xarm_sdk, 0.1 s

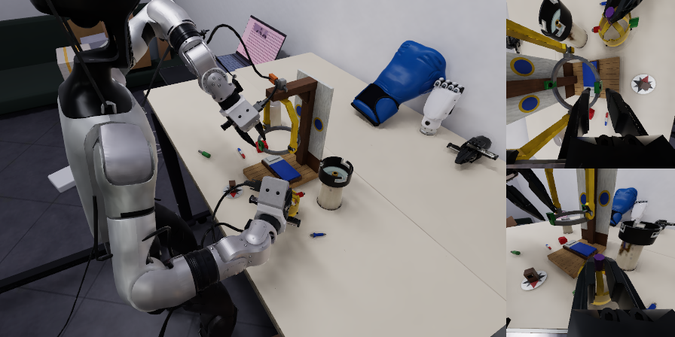R 291 -136 86, 77 64 -9, 64 -77 1, 15. L 295 -4 140, 43 -35 -84, -89 -1 -45, 23. Camera -11 -546 585, 36 67 -65, 88 -48 -1
right.set_servo_cartesian([290.5, -135.7, 86.1, 176.8, -84.9, 42.9])
right.set_gripper_position(151)
left.set_servo_cartesian([295.2, -4.2, 139.9, -151.8, -18.3, -98.7])
left.set_gripper_position(235)

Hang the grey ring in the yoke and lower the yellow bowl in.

right.set_servo_cartesian([290.6, -135.6, 85.9, 176.2, -84.9, 43.4])
right.set_gripper_position(0)
left.set_servo_cartesian([281.5, 9.4, 148.3, -153.8, -17.7, -97.6])
left.set_gripper_position(343)
